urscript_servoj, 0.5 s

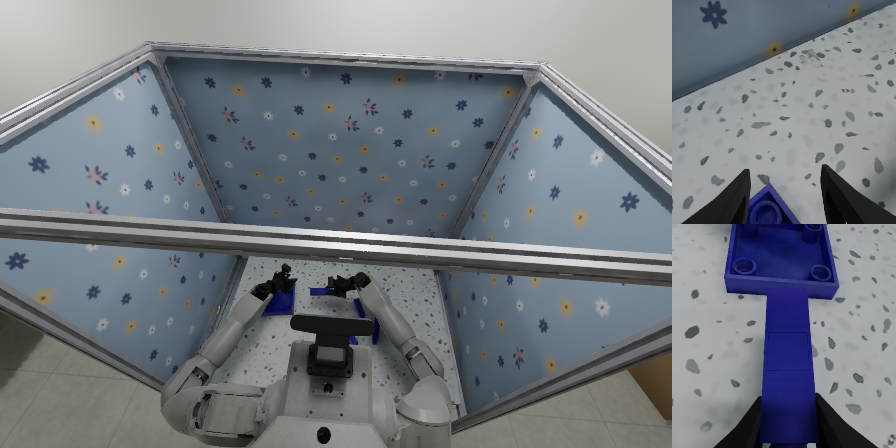R joints -28 -23 42 82 3 -11 64, 579 52 113, 0 79 -61, 98 10 14, 30. L joints 7 45 -23 -101 37 31 10, 620 237 144, 72 -44 -54, -53 -85 -1, 44. Camera -77 -6 1347, 67 3 -74, 7 -100 2
servoj([-0.4881, -0.3995, 0.7256, 1.4334, 0.0594, -0.1989, 1.1088]) # right
rq_move(171) # right
servoj([0.1145, 0.7803, -0.3951, -1.7673, 0.6471, 0.5428, 0.1686]) # left
rq_move(131) # left

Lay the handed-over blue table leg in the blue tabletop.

rq_move(212) # right
servoj([0.2469, 0.7456, -0.4844, -1.7396, 0.2834, 0.4794, 0.6504]) # left
rq_move(129) # left
